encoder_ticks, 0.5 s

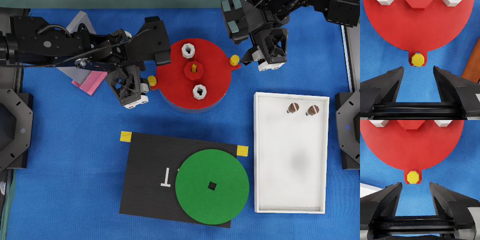R joints -33 0 29 20 47 -62, 159 -127 136, -8 37 -92, 97 25 2, 39. L joints 15 -3 30 0 34 -1, 98 84 128, 9 -36 -93, -96 -26 1, 41. Camera -141 -7 792, 21 2 -98, 1 -100 -2
1674,2043,2378,2279,2581,1344,39,2220,2019,2390,2043,2440,2040,41

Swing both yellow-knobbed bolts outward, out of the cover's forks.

1684,2079,2392,2290,2547,1339,40,2223,2052,2392,2044,2407,2045,41
